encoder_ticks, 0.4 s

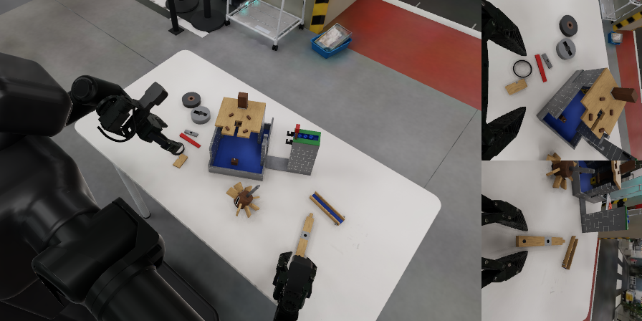R joints 2 -87 61 -100 -68 -31 -5, 358 -406 24, 76 28 -58, 34 -94 -1, 43. L joints -11 32 -20 -128 96 68 73, 396 118 104, 55 -15 -82, -25 -97 0, 95. Camera 17 -490 976, 42 37 -83, 65 -76 -1
2070,1062,2746,909,1278,1697,1989,43,1925,2410,1819,591,3145,2822,2882,95

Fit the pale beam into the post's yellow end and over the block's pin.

2053,1090,2734,928,1285,1725,1994,43,1925,2410,1819,591,3145,2822,2882,95
